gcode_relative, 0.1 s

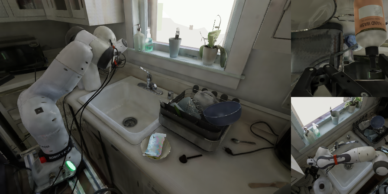R 536 570 160, -30 77 -57, -93 -36 0, 76. Camera 2 -584 589, 57 61 -55, 72 -69 -1

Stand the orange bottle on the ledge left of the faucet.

G91 G1 X-10.2 Y3.5 Z-2.4 A-0.1 B0.1 C3.9 S47.4
